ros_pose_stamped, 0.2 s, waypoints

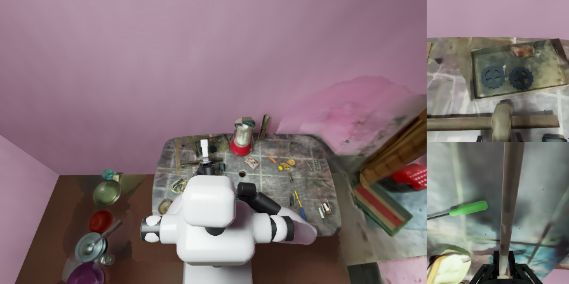R 226 -59 52, 5 36 -93, -100 0 -6, 12. L 476 64 58, 56 7 -83, 12 -99 0, 50. Camera -165 -9 1294, 54 2 -84, 0 -100 -2
right_pose: {position: {x: 0.2256, y: -0.0595, z: 0.0517}, orientation: {x: -0.700, y: 0.690, z: 0.110, w: 0.148}}
right_gripper: {position: 0.0123}
left_pose: {position: {x: 0.4763, y: 0.0635, z: 0.0583}, orientation: {x: -0.954, y: -0.056, z: -0.295, w: 0.017}}
left_gripper: {position: 0.0499}

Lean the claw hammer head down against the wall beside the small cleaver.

right_pose: {position: {x: 0.2482, y: -0.0798, z: 0.0675}, orientation: {x: -0.726, y: 0.666, z: 0.080, w: 0.149}}
right_gripper: {position: 0.0000}
left_pose: {position: {x: 0.4803, y: 0.0781, z: 0.0674}, orientation: {x: -0.956, y: -0.059, z: -0.287, w: 0.019}}
left_gripper: {position: 0.0503}
